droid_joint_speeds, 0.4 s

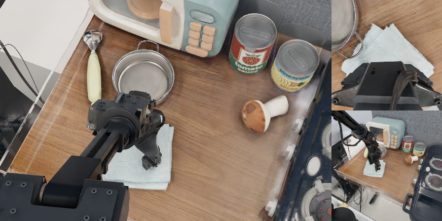R joints 17 22 27 6 40 36, 293 89 16, 2 2 -100, -44 -90 -3, 51. Camera 61 -58 770, 37 16 -91, 39 -92 0

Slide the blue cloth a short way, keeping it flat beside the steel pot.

[0.11, -0.04, 0.06, 0.00, 0.00, 0.64, 0.00]
